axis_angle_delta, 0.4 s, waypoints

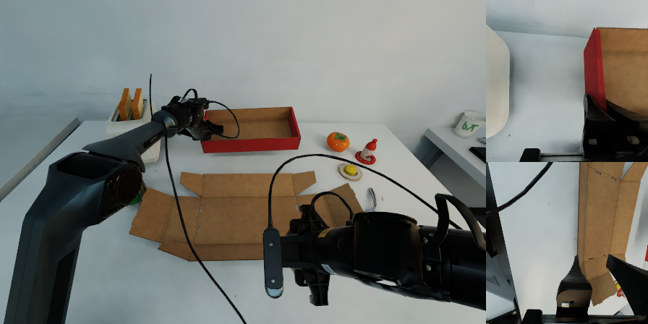R 187 -78 123, 41 13 -90, 91 1 41, 50. L 596 148 93, 61 -5 -79, 0 -100 7, 8. Camera 15 32 512, 73 -2 -68, -1 -100 2

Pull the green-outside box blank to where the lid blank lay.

right position: 0.3 0.6 1.1; rotation: 0.88 -0.45 0.17 2.3
left position: 0.1 -0.1 -5.6; rotation: 0.31 0.94 -0.10 7.5; gripper: 0.0
